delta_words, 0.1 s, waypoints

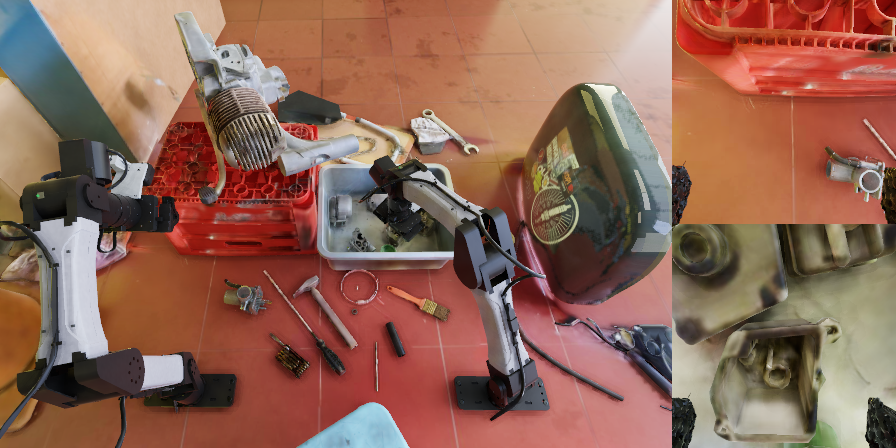R 160 876 551, 10 99 9, 68 -1 -73, 80. L -379 621 421, 3 88 48, 100 -3 -2, 94. Camera 937, -1 84 54, 100 1 0

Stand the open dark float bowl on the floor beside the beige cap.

R right 1 down 21 away 4 cw 1 close 1 L right 0
